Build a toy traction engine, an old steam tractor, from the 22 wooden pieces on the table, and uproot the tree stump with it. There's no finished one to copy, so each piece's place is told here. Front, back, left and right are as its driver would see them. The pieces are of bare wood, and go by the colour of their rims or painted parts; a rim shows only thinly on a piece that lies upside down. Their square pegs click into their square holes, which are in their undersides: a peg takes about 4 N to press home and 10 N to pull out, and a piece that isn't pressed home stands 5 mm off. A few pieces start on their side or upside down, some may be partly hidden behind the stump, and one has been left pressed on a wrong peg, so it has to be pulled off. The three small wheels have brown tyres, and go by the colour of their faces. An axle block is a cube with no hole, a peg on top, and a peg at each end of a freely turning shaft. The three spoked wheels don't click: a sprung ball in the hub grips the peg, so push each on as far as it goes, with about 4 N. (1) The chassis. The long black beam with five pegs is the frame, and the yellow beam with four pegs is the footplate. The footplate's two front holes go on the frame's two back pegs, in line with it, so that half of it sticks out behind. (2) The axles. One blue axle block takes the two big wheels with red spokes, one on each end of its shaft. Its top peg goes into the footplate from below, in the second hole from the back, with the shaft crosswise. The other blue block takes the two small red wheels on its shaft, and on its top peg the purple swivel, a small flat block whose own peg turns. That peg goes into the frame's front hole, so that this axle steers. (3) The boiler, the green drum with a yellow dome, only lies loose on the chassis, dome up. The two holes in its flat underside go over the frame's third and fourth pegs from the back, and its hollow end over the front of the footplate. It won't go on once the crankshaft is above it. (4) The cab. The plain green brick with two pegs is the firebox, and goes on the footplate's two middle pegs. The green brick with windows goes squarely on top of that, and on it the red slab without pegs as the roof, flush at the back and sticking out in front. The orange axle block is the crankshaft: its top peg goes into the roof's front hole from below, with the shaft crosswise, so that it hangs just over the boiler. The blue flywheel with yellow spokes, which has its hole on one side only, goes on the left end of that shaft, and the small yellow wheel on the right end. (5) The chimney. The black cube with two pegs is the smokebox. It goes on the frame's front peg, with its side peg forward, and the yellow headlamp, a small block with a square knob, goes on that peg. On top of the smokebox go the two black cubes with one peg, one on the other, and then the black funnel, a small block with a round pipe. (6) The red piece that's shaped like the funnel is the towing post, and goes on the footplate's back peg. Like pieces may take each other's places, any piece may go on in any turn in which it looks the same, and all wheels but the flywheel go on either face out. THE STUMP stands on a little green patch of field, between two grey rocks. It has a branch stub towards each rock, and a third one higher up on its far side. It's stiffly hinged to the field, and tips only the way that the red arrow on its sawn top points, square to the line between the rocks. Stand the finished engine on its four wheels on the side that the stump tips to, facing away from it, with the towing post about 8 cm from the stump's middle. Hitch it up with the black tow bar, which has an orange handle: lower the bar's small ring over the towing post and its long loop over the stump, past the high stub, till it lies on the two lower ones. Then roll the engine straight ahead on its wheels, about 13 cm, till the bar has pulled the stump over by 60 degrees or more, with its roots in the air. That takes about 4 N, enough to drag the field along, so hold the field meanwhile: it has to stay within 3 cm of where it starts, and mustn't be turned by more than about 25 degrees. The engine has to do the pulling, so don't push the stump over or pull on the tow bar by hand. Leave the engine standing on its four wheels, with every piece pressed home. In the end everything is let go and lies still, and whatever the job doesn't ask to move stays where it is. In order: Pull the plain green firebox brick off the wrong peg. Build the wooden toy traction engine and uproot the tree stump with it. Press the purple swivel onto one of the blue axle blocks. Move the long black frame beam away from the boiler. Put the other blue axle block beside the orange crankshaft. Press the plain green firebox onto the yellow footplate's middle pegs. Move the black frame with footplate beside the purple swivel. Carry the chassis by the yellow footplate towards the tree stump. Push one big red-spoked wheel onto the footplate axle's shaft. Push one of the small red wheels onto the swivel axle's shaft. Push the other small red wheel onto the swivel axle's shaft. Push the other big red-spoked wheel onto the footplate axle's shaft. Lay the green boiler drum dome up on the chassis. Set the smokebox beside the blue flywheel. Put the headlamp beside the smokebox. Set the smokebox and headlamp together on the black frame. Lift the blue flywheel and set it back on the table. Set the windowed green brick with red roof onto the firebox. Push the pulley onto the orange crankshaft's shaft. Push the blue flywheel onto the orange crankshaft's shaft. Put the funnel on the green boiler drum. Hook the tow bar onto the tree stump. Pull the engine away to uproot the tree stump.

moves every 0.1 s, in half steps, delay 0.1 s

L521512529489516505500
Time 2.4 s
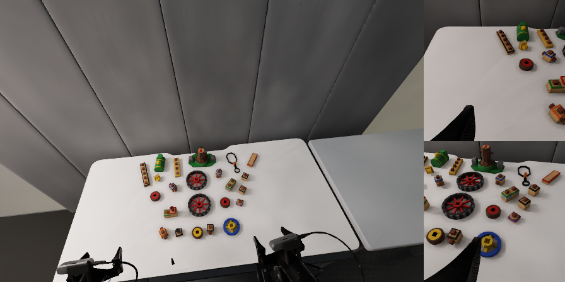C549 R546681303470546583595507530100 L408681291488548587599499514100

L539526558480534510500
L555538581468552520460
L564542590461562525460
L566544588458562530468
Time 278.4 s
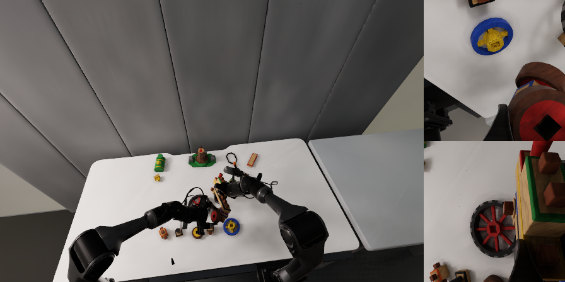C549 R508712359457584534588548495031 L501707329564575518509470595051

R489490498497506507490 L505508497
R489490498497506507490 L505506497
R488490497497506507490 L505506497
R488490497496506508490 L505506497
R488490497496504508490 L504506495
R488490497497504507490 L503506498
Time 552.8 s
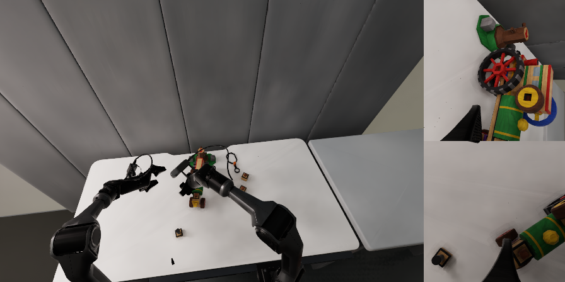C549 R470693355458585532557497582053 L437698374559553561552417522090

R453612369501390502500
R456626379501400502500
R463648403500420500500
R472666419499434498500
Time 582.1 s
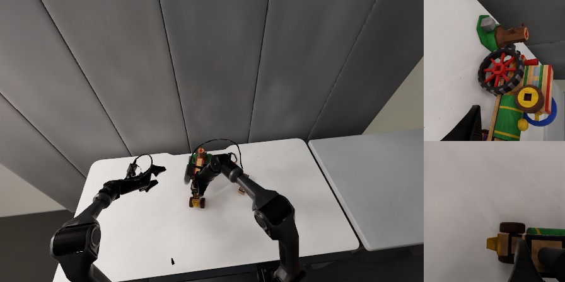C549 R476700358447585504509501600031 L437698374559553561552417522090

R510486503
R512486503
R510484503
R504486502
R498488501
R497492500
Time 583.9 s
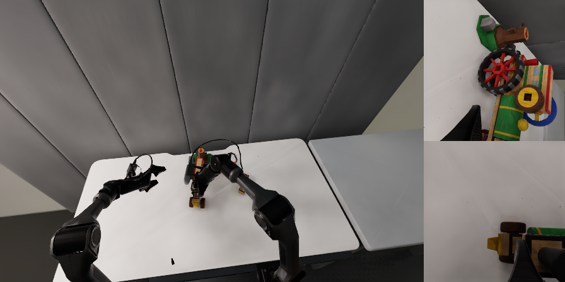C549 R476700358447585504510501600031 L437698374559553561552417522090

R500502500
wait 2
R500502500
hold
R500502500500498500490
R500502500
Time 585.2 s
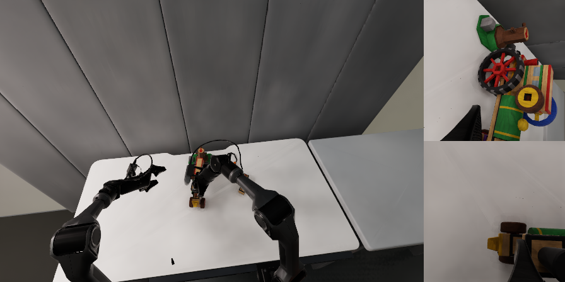C549 R476701358447585504509501600031 L437698374559553561552417522090

R500508503
hold
hold
hold
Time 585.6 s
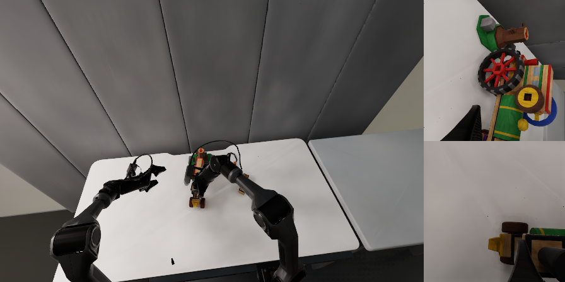C549 R476702358447585503508502600031 L437698374559553561552417522090

R500504500
R502510499500500497490
R502512499
R503516500
R504516499
R504512499
R503508500
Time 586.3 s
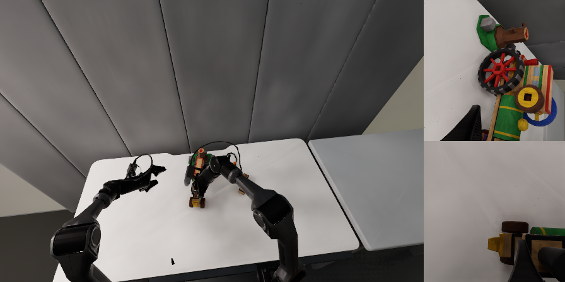C549 R476703358447585503509502600031 L437698374559553561552417522090

R503506500
R503506500
R503506500
R503504500
R503504500
hold
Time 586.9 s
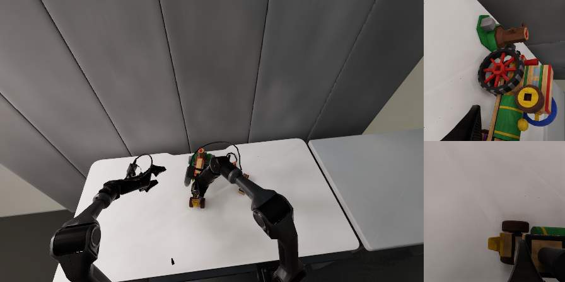C549 R476704358448585503509502600031 L437698374559553561552417522090

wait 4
R500496500
R500492497497502500490
R499492498
R499494498
R499492498
R499492498
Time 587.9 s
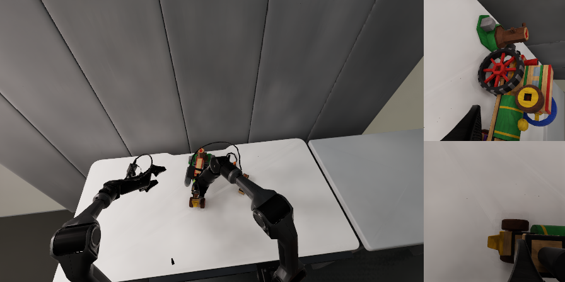C549 R477704358448586503509501600031 L437698374559553561552417522090

R499492498
R499494498
hold
hold
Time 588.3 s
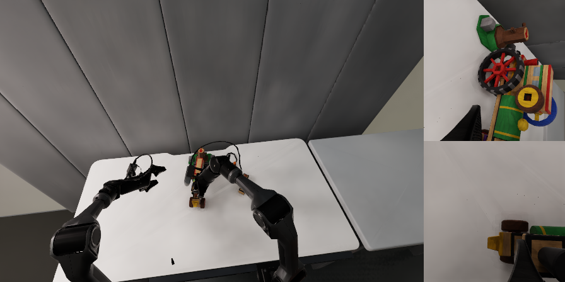C549 R476704358448585503509502600031 L437698374559553561552417522090

R500498500500500500515
R500500500500500500515
R500500500501500502513
hold
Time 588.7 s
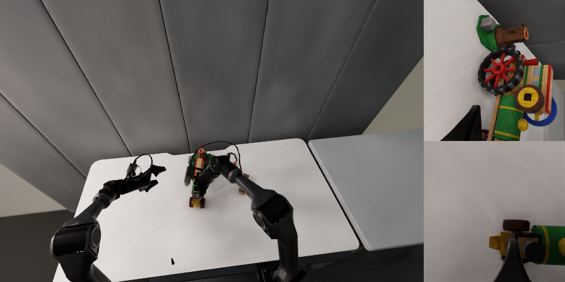C549 R477703358448586503509503600044 L437698374559553561552417522090

hold
hold
hold
hold
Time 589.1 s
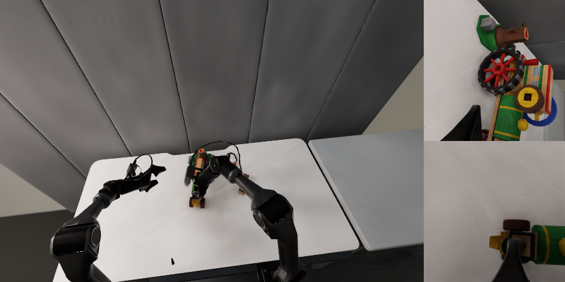C549 R477704358448586503509503600045 L437698374559553561552417522090

hold
hold
R498496501
R498496501
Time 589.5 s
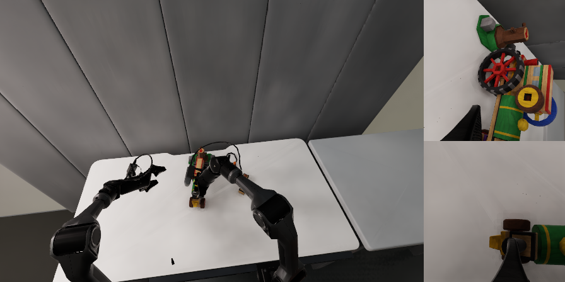C549 R477704358448586503510503600045 L437698374559553561552417522090

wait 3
R502476496510490490500
R501454492520482480500
R503446488534470466508
R508446484544464454508
R512462489548460446505
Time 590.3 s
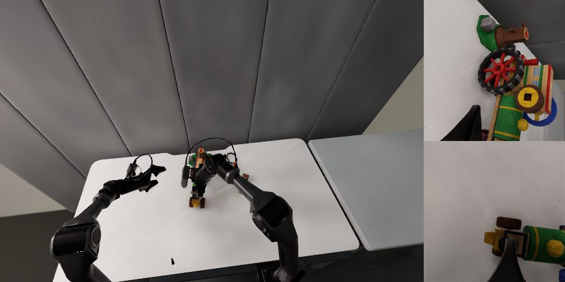C549 R476698357456590508497489599050 L437698374559553561552417522090

R514474492549460445500
R515484497549462445500
R516490498550460447500
R513494501549460445500
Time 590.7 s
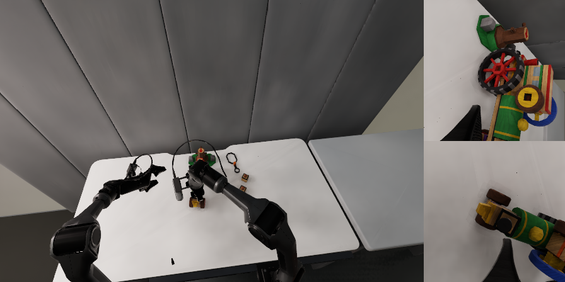C549 R476694354479594525467469589053 L437698374559553561552417522090

R513500501550460442500
R513508498549460441500
R513514498547460439500
R511520502546462437500
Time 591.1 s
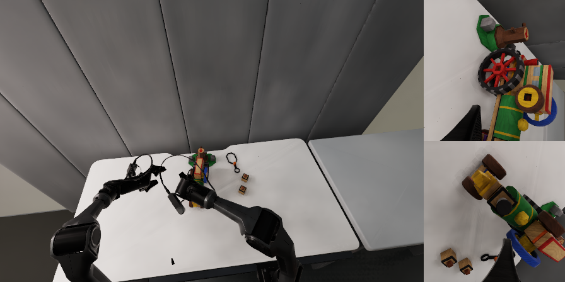C549 R476694352496588547437461567053 L437698374559553561552417522090

R507524503547462439500
R504536502546462437500
R501546502547462439500
R496564501547460442500
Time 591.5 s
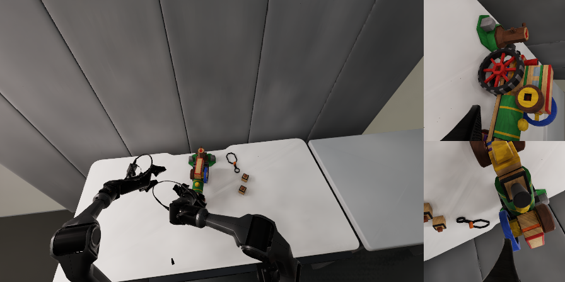C549 R477698351509573568412474540053 L437698374559553561552417522090

R493578500545460443500
R491578501535468456500
R492570503527476469500
R495542503516486484500
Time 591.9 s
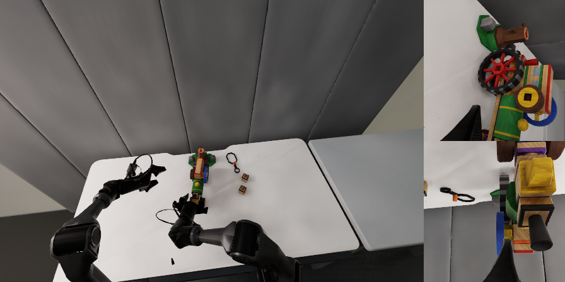C549 R477711350511554583401495516053 L437698374559553561552417522090

R496520505510494493500
R498506504506498498500
R498502504
R500504503
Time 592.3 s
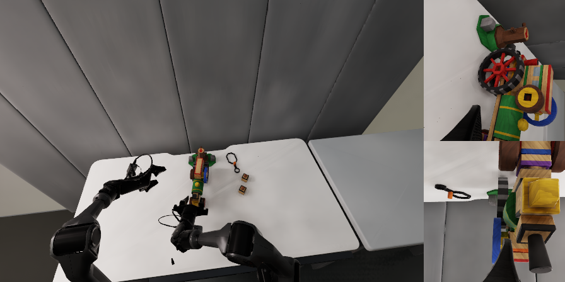C549 R477714351510551585401498513053 L437698374559553561552417522090

R500504503
hold
hold
hold
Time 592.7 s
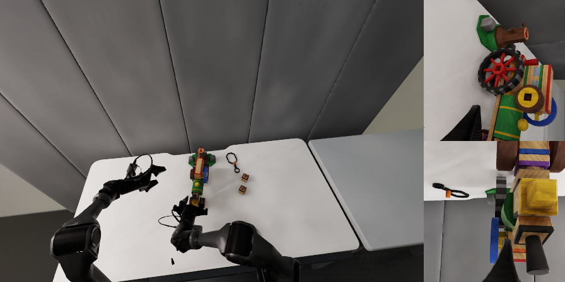C549 R476714351509550586401498512053 L437698374559553561552417522090

hold
hold
hold
hold
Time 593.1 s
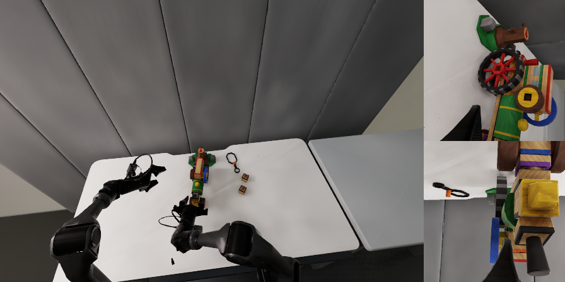C549 R476715351510549586401499512053 L437698374559553561552417522090

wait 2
R503502510
R508506521
R506512530
R504516537
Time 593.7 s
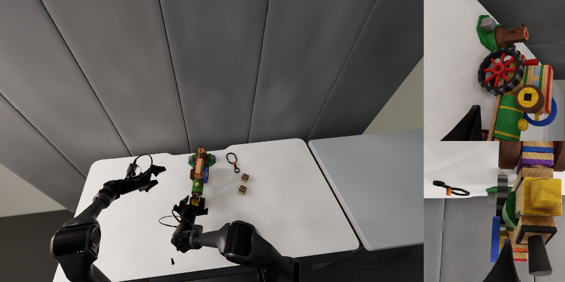C549 R477715352510548587401499512053 L437698374559553561552417522090

R500518532
R497514527
R493508517
R491502511499498506500
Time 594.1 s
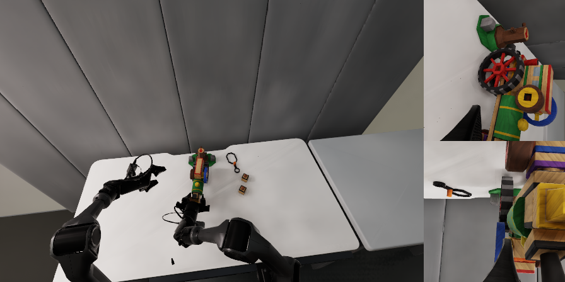C549 R479717356511548587401501512053 L437698374559553561552417522090

R490498507499498506500
R492498506499498506500
R492498506
R493498505
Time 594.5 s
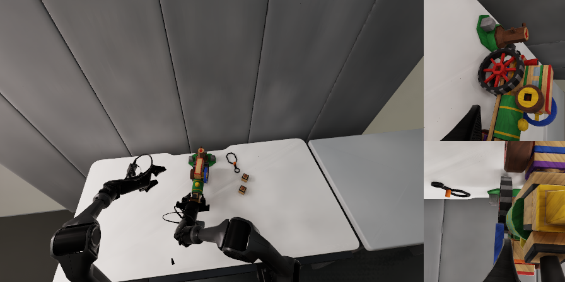C549 R478718357510548587401500512053 L437698374559553561552417522090

R493498505498500504460
R495496503500500503460
R497496502500500503461
R500500500498500501470
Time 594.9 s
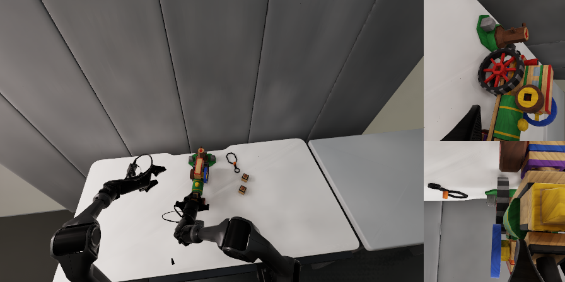C549 R477718357509549587401499511031 L437698374559553561552417522090

R500500500500500500470
R500498500500500500470
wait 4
R501480494
R502464489
R515416497498502501490
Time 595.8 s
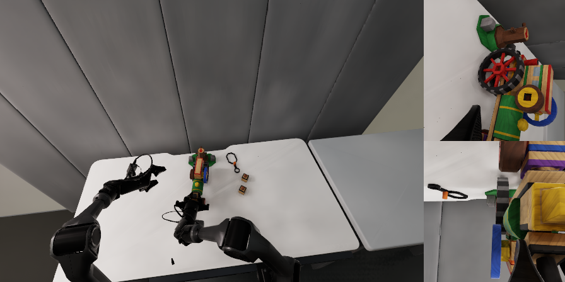C549 R477717357509549586401498511031 L437698374559553561552417522090

R532374507497506500490
R559354527492510503490
R582354542488514504490
R613386559481518504490
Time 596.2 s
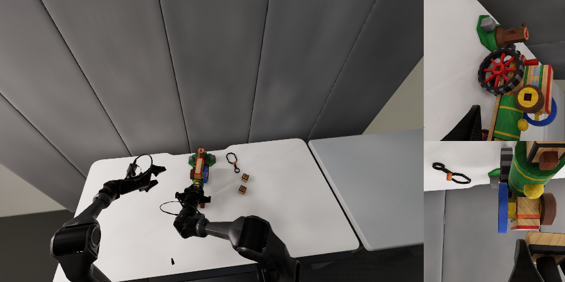C549 R481698360509552585401495514031 L437698374559553561552417522090

R629414568473520504490
R639456575469522505490
R637488579466520507490
R632530578466518507490
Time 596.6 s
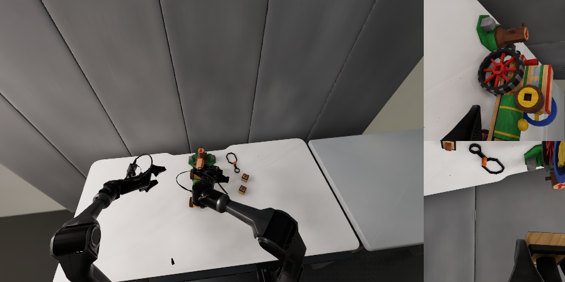C549 R504684372519564575405494529031 L437698374559553561552417522090

R626558577467516509490
R612588570470514509490
R598614565469512508490
R577642556470508506490
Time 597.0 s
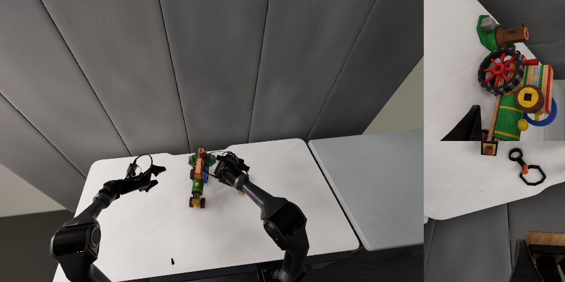C549 R527692385525577559410496543031 L437698374559553561552417522090

R564656548475506506490
R545666539480504507490
R534674527482504506490
R522640514486502505490
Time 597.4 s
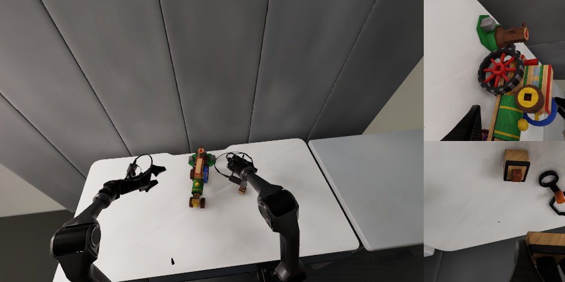C549 R538716393525585547412500548031 L437698374559553561552417522090

R513600505492500503490
R506552501
R500526500
R499514498
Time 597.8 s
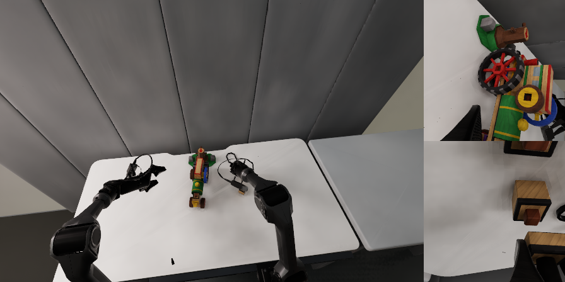C549 R541731395524587543413500549031 L437698374559553561552417522090

R499514496
R501514494
R501514494
R501512494
R499508496
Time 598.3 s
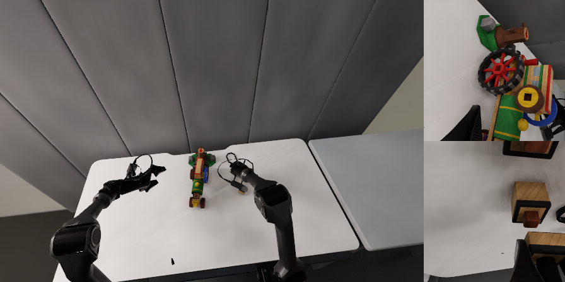C549 R541732395524587543412500548031 L437698374559553561552417522090

R500504497
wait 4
R500502500
R503504500497498500490
R504508499
R506510501
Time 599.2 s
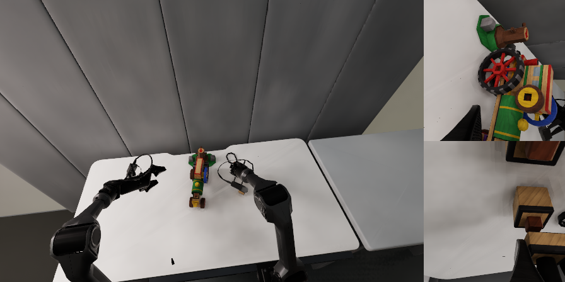C549 R541733394524587543412501548031 L437698374559553561552417522090

R504510502
R503510500
R503508500
R503506500
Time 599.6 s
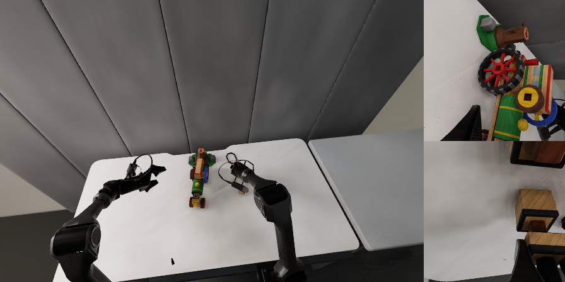C549 R541734395523588542412501548031 L437698374559553561552417522090

R503504500
R503504500
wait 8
R500502500
hold
hold
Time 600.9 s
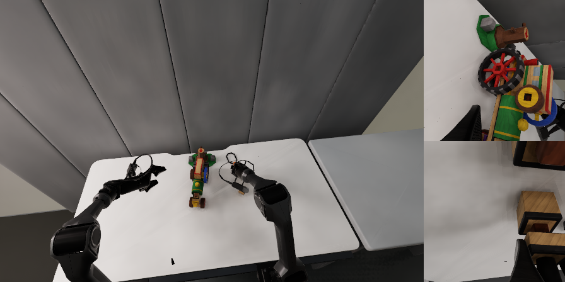C549 R542735395523588542412501547030 L437698374559553561552417522090

R500502500
hold
R500502500
R500502500
hold
R500504500
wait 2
R500504500
R500504500
